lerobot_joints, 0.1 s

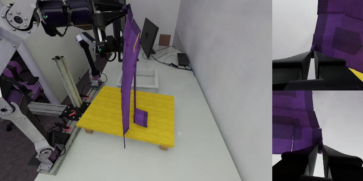R joints 33 91 134 -41 9 -117, 353 -102 633, 92 40 2, -20 42 88, 12. L joints -41 72 61 26 -36 57, 356 116 469, 97 -7 21, 10 -69 -72, 9. Camera 436 -492 679, -10 76 -64, 99 13 0
{"right_j1.pos": 32.6, "right_j2.pos": 91.2, "right_j3.pos": 134.0, "right_j4.pos": -41.2, "right_j5.pos": 9.0, "right_j6.pos": -117.4, "right_grip.pos": 13, "left_j1.pos": -41.0, "left_j2.pos": 71.8, "left_j3.pos": 61.3, "left_j4.pos": 25.9, "left_j5.pos": -36.1, "left_j6.pos": 57.3, "left_grip.pos": 10}

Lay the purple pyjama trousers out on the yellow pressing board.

{"right_j1.pos": 32.6, "right_j2.pos": 91.2, "right_j3.pos": 134.0, "right_j4.pos": -41.3, "right_j5.pos": 9.0, "right_j6.pos": -117.4, "right_grip.pos": 0, "left_j1.pos": -41.0, "left_j2.pos": 71.8, "left_j3.pos": 61.3, "left_j4.pos": 25.9, "left_j5.pos": -36.0, "left_j6.pos": 57.3, "left_grip.pos": 38}
